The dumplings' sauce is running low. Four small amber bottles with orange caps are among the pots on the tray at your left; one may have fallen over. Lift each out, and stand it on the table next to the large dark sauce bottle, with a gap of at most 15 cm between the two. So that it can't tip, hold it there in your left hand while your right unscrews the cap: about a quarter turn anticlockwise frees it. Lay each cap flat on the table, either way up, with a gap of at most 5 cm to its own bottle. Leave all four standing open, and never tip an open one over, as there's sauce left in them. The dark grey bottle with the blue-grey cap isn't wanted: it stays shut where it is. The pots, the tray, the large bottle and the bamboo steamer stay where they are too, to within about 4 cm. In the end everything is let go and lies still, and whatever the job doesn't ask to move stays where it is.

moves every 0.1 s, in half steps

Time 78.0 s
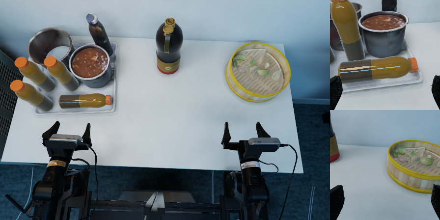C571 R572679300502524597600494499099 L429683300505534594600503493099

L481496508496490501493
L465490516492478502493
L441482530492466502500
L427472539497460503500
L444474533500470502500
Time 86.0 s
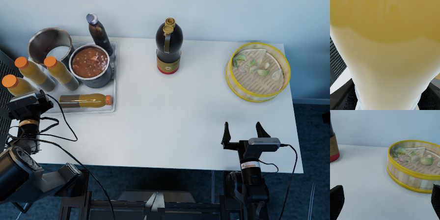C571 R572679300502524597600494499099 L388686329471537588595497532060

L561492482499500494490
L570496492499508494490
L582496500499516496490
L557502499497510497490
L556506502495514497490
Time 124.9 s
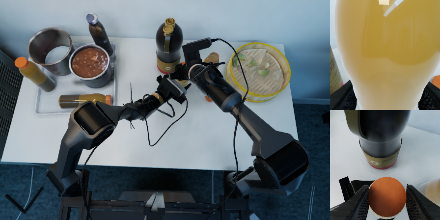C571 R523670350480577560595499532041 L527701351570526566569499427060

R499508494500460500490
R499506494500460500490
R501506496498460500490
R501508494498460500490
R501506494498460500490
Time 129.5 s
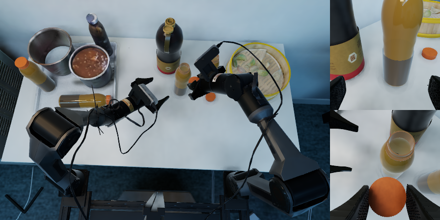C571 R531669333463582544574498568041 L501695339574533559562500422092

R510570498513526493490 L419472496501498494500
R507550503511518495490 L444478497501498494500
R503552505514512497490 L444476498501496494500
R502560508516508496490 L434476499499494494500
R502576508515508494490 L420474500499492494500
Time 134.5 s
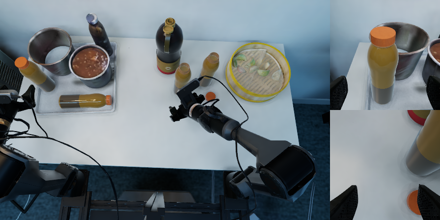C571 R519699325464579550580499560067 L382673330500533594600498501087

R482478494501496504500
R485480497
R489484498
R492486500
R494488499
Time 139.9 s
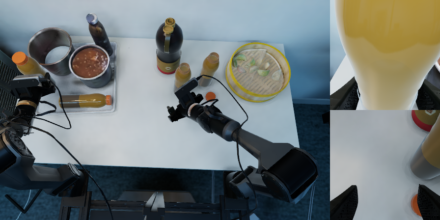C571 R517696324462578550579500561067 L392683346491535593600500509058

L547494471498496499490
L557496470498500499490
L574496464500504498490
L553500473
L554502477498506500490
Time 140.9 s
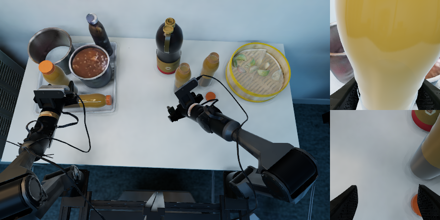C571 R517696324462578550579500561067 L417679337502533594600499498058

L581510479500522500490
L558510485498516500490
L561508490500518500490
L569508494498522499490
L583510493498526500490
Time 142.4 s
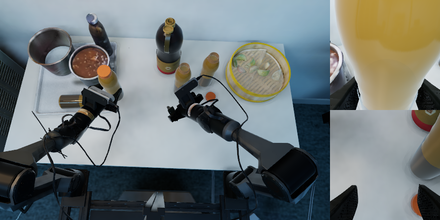C571 R517696325462578550579500561067 L461684336545534583588498453058

R480466513502502501500 L566526518500514498490
R473454516502504501500 L579532521500514498490
R482468512 L557524516502510500490
R479460515500506500500 L551528517502506501490
R472450519500506500500 L551538517
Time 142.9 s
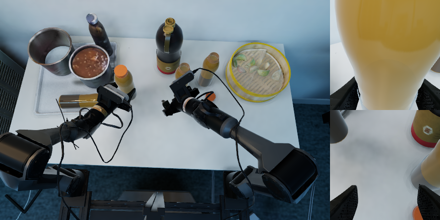C571 R511687328461576552581501559067 L473690339551535579584497446058

R462436523500510502500 L560548519500504502490
R475458516500506500500 L542534515
R475466514498508499500 L525530511
R468464513497510497500 L514530507502498500490
R459452520498514499500 L512536506
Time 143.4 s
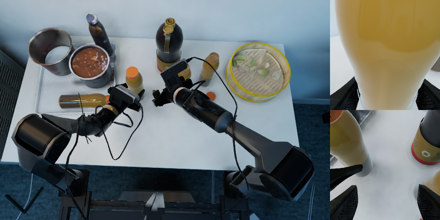C571 R503674332462574555584502555067 L480698341552536578584497446058

R472468513500510498500 L507526504
R468474512499512496500 L505524503
R457472510499514496500 L502526501
R453468511499516496500 L502528501
R447472512499520496500 L502520500
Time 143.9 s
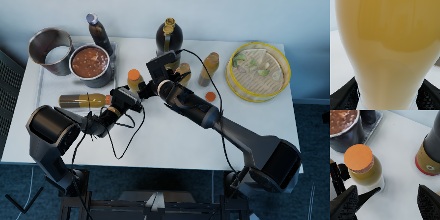C571 R493664334466573559588503547067 L480703342551536578584497446058

R450480514499522496500 L502512500
R454488513499522496500 L502506500
R474500510499516494500 L501506498
R479506509501518494500 L501506498
R479510509501520494500 L501506498
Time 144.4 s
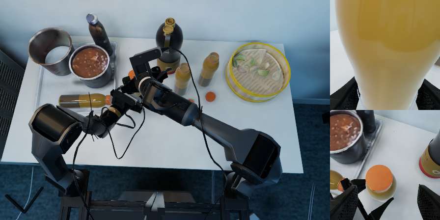C571 R484660336473573563593502537067 L481703342551535578584497446058

R478512511501524496500 L500506498
R479512509501520496500 L500504498
R486510509501518494500 L500504498
R494510508501512494500 L498504499
R496514507501514494500 L498504499
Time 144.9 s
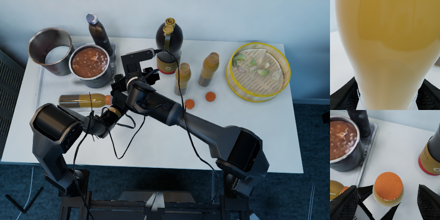C571 R480660337481573565597502526067 L481703342552534579584497446058

R496518507501518494500 L500504498
R494520510503524493500 L498504499
R496520507503522493500 L498504499
R501516506503514493500 L498504499
R506512507501508494500
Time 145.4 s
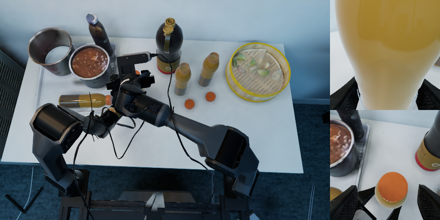C571 R477662337489573567599500515067 L481703342552534579584497446058

R506510507501504496500
R506508507
R505510505
R503510503
R503508503
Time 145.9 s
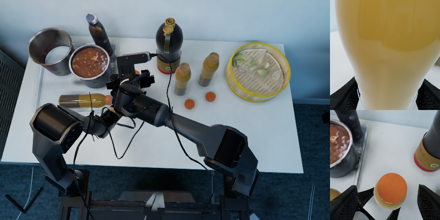C571 R478663337491573568599499515067 L481703342552534579584497446058

R502506501
hold
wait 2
R504518507500510500500 L500504500
R505534513500518498500 L500508500
R506542517500522498500 L500510500
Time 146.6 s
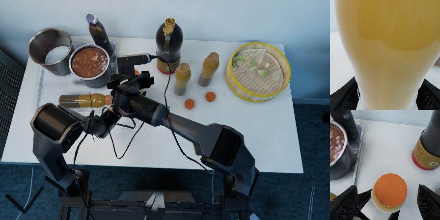C571 R478667339495573568600498509067 L481703342552534579584497446058

R506540517500522500500 L500512500
R503524512500516502500 L500512498
R500510510501510504500 L500512498
R499500506500506502460 L500512498
R499496504502504501460 L498512499
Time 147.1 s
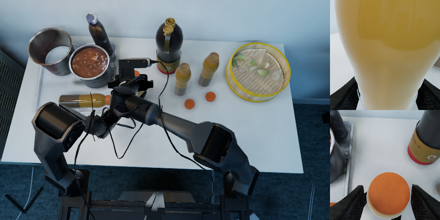C571 R479672341502573568600497500048 L481703342552532579584497446058

R501496504502502501460 L498512499
R499496502500500502468 L498512499
R499496502500500502469 L500510498
R499496502502500501469 L498510499
R499496502502488501490 L498510499
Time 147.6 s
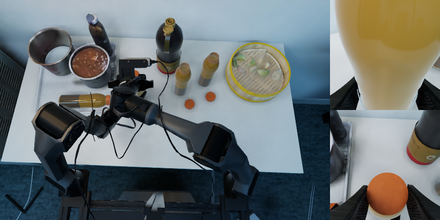C571 R479672341502573568600497500042 L481703342552532579584497446058

R499496502500474502490 L498510499
R499496502500460500490 L500508498
R495496503501444498490 L500508498
R494496501503436493490 L497508497
R494498499504432489490 L499508496
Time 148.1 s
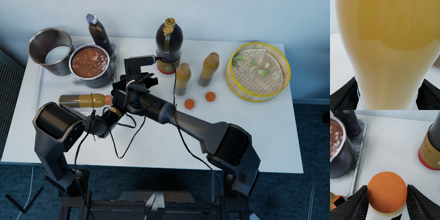C571 R479672341484573566598503520041 L481703343551532580585497447058

R494498499505430487490 L499508496
R494498501504436493470 L501506494
R494498501502442500471 L501506496
R494498501502444501471 L501506496
R494498499500450502490 L499506496
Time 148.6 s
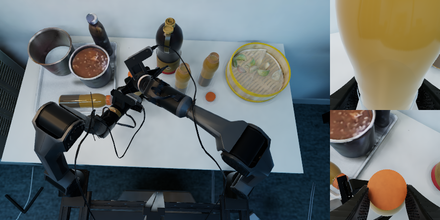C571 R479672340462574555581498558040 L481703343551532579585497447058

R494498499500456502490 L499506496
R494498499501458504490 L499504496
R493498497501460504490 L500504498
R493500497501460504490
R493500497501460506490
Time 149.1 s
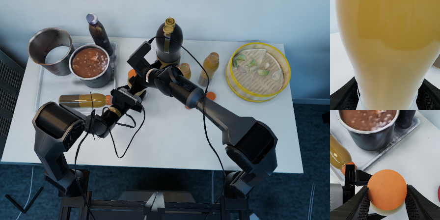C571 R480672340448575542562499579040 L481703343551532579585497447058

R493498496501458506490
R493498496501456504490
R491500496499452504490
R490500494499450502490
R490498494499448504490
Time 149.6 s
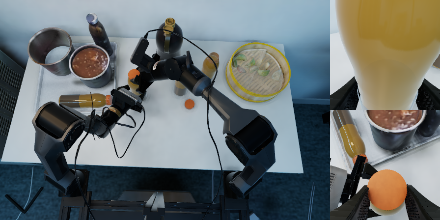C571 R480672340438575523534499594040 L481703343551532579584497446058

R490498492497448505490
R490498492497448505490
R490500492497448505490
R490500490497450505490
R491500490497454505490
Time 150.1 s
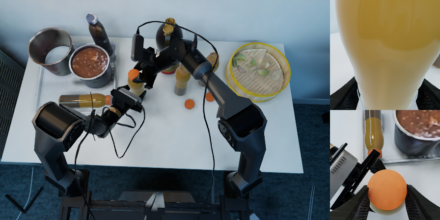C571 R481671340433574498497500600040 L481703343551532579584497446058

R491486490497472507490
R490478490496488507490
R490476492496496507490
R490470492496500509490
R490468494498500509490
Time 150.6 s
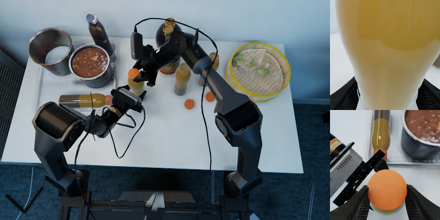C571 R481670340433574494493501600040 L481703343552532579584498446058

R488466494498502511490
R488462494498502511490
R488462493498502511490
R488456493499502513490
R488458493501500512490
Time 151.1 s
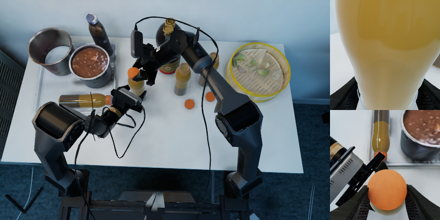C571 R481667340432573495495502600040 L481703343552532579584498446058

R490464492500500510490
R492470494500500508490
R492472494500500508490
R492474494502498508490
R492474494502498508490
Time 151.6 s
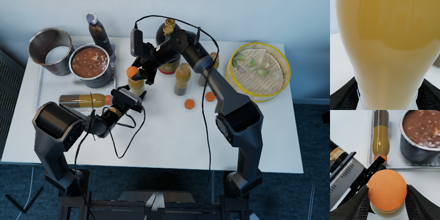C571 R480666340431572495495503600040 L481703343552532579584498446058

R494478493501498506490
R497486495
R497494497
R500498498
hold
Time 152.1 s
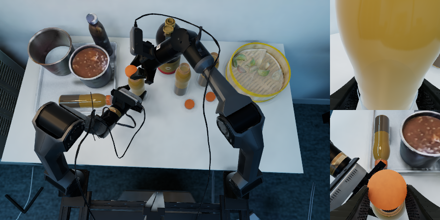C571 R480663340429570495495502600040 L481703343552532579584498446058

hold
R509496494499510496490 L500500500500498500535
R516492490500522492490 L500500500500500500535
R527494485502536489490 L492490483500500502528
R532496488506544488490 L485456479510500498509
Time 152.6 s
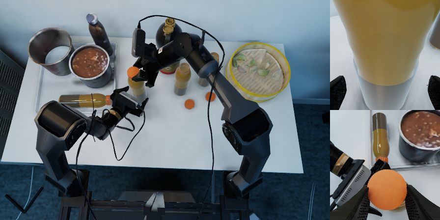C571 R482661336432573502505501600040 L479709338550541576584498446091

R540506487507548488490 L482448475510502510500
R544512486509550488490 L480452476507504523500
R548528485512550489490 L475458481504506534500
R548540485514548491490 L470464484500506537500
R546556485519542492490 L462468488498504537500
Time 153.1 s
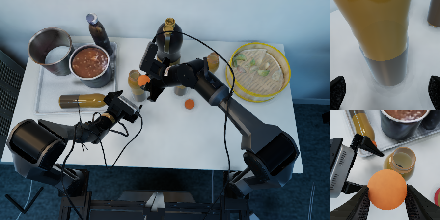C571 R491664329443578527535494593040 L473706331543555572579515441092

R544568488521536491490 L457470491496502536500
R530552497517526494490 L469470501499500523500
R522554499518516496490 L471466509500500518500
R518562498519512496490 L469462515502500516500
R518566496519508496490 L469460517502500516500
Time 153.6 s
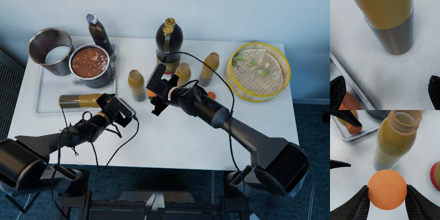C571 R497678325453578542547483586040 L464707327531571564572526436092

R510574500516506498490 L467462516500502516500
R500576502513502501490 L465462516498502519500
R495580503511500504490 L462462515498504519500
R487590505504498507490 L460460515496508519500
R481594504496498511490 L457460516493506516500
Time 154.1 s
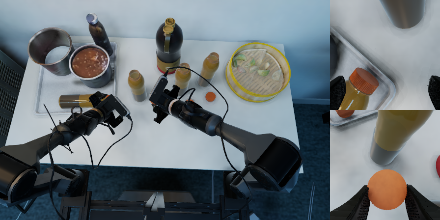C571 R498693325454575547549478584040 L454706325519582554565531430092

R477590505493498514490 L457460516493506516500
R479578509491500516490 L454460515493512516500
R485560507487500515490 L471462517499506506500
R485566507482498519490 L465462518498508509500
R486564501479496517490 L468462522500506508500
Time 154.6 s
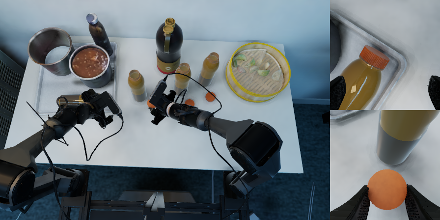C571 R495707326447574542552488585040 L446705324513590541556528422092

R487564499481496515490 L449458520494512512500
R489558496483498514490 L436456517490520517500
R491544498488498511490 L423454514486530518500
R493534497494498508490 L419454513483532514500
R496524499497498505490 L414456512482536512495
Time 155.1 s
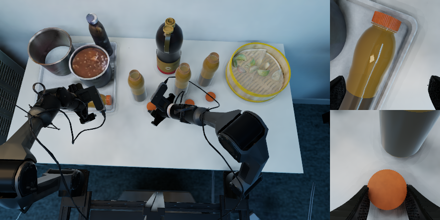C571 R494716326443574536552498586040 L431699323509597524539519410091

R498518499 L416456511485538507495
R500514498 L442464513493526504500
R500512498499498502523 L442464513496528501500
R501512498497498503523 L434462515496530499500
R501510498497498503517 L444464517500526500500
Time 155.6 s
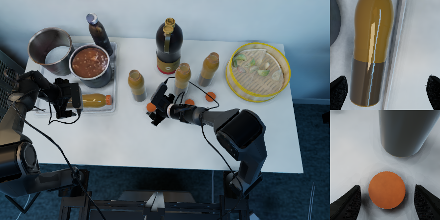C571 R493717327442574535551499586061 L417695323512599510518507402087

R501490496499500502508 L444464515501526498500
R499468496498500500506 L437462512503528495500
R505442503503508495500 L450468514505522497500
R511420512510518490500 L473476515508512498500
R512416518513522487500 L491482516508502500500
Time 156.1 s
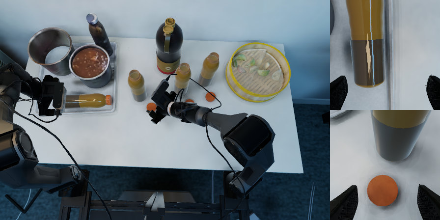C571 R495709328446574540556497583067 L409692323516599503502503400087

R515414521512528489500 L496482517509498502500
R522414526510532490500 L496482519511498502500
R525416527506532490500 L494482518511498502500
R525416529504532493500 L495484515509498502500
R525416527503532495500 L496488511507498503500
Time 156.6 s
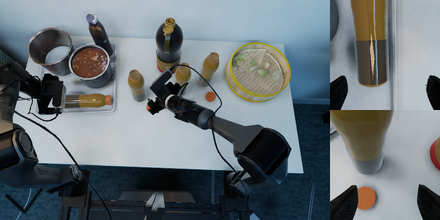C571 R499692334462574555573488567067 L409691324517598505503505400087

R525418527501532498500 L496492507507498503500
R521416528500534500500 L497494505
R519414530499536502500 L497496505
R517416529499534504500
R513416530497532507500
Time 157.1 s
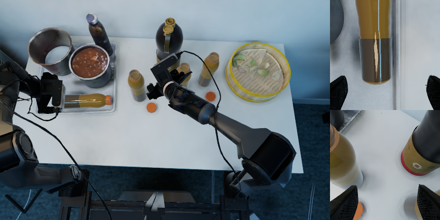C571 R501676342474574562587489549067 L408690325516598508503507400087

R509420529498530509500
R506428527496528509500
R504448519495522505500
R504464516495518503500
R505472513497516503500
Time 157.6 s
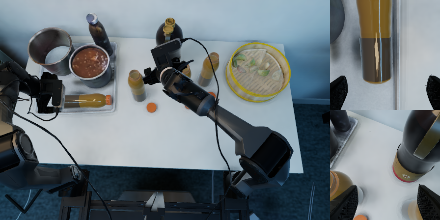C571 R501664347479573565593495536067 L408690325516598508503508400087

R505476513497514503500
R505478511497512503500
R505482511499510502500
R506484509499510502500
R508486508499510502500
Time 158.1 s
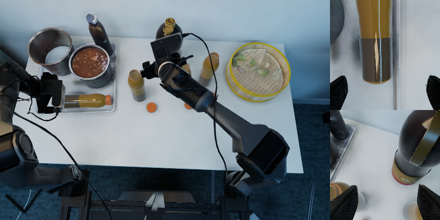C571 R500660349480573566595497532067 L408690325516598508503507400087

R509484510499510502500
R508486508498508500500
R508492506498506500500
R507496503
R506500501
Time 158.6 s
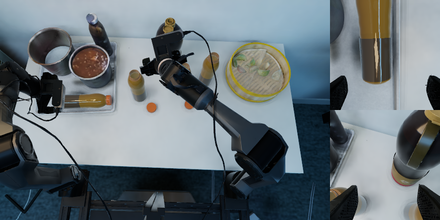C571 R500658350481573566596499529067 L408690325516598508503507400087

R506500501
R506498501
R506498501
R504498501
hold
